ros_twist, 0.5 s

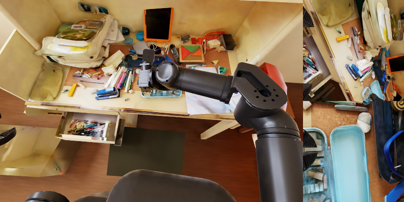R 523 58 53, 33 0 -94, 0 -100 0, 8. L 262 539 201, 69 -43 -59, -50 -86 4, 94. Camera 148 19 714, 41 3 -91, 7 -100 0

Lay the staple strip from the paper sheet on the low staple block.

right_twist: {linear: {x: 0.005, y: -0.029, z: 0.003}, angular: {x: 0.05, y: -0.20, z: -0.15}}
right_gripper: {position: 0.023}
left_twist: {linear: {x: 0.000, y: 0.000, z: 0.000}, angular: {x: 0.00, y: 0.00, z: 0.00}}
left_gripper: {position: 0.094}
